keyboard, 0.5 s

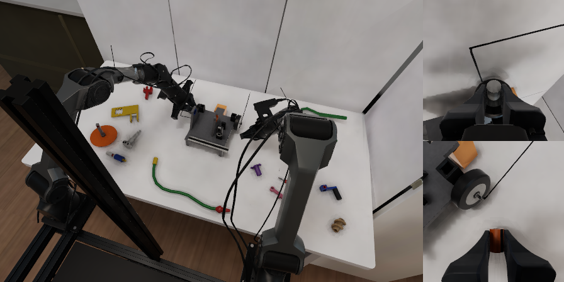R 157 767 573, -26 86 43, 92 9 38, 20. L -74 761 687, 52 85 7, 34 -28 90, 20. Camera 799, 0 82 57, 100 0 0

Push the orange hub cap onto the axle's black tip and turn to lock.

R> f7 x20 L> x20
